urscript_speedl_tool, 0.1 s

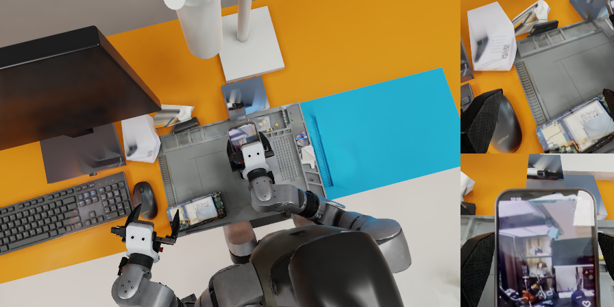R 35 718 115, -23 45 86, 97 0 26, 80. L -166 632 -62, 12 59 80, 99 0 -15, 82. Camera 801, 0 99 11, 100 0 0

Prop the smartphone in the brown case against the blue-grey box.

speedl(in_tool([0.002, 0.003, 0.004, 0.00, 0.00, 0.00]), a=5) # right
rq_move(137) # right
speedl(in_tool([0.000, 0.000, 0.000, 0.00, 0.00, 0.00]), a=5) # left
rq_move(0) # left
